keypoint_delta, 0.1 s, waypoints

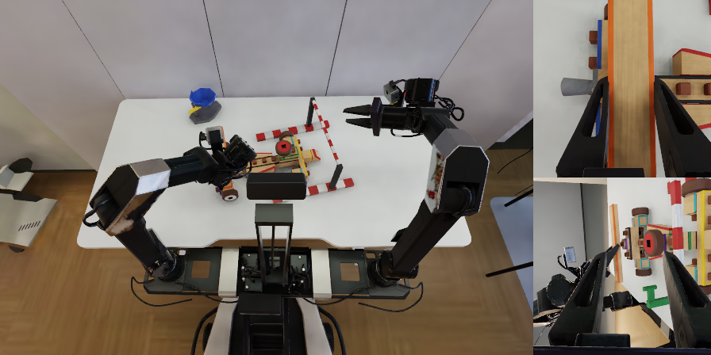R 220 636 533, -86 35 37, 37 93 -2, 43. L -148 740 464, -13 71 69, 98 -1 20, 31. Camera 859, -2 88 47, 100 2 0

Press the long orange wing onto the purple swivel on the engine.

R500500501501505498498496498 L499505500470500493531500505
